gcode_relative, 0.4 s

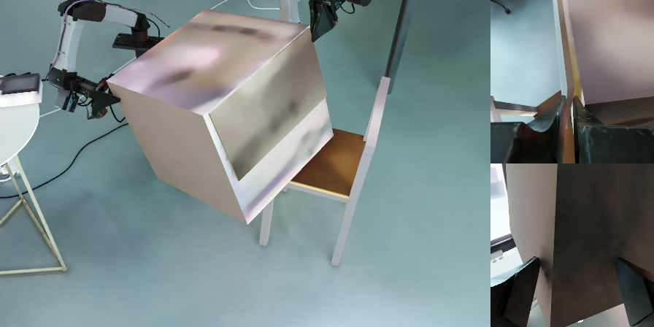R 363 -251 637, 15 96 -23, -99 13 -11, 85. L 268 371 879, 74 -55 -40, -66 -70 -26, 8. Camera 1708 303 1802, -68 -6 -73, -12 99 4

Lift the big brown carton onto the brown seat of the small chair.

T1 G91 G1 X11.2 Y9.4 Z13.9 A-1.0 B-0.7 C1.9 S80.2
T2 G91 G1 X-0.3 Y14.6 Z-3.9 A-0.9 B0.3 C1.3 S0.0
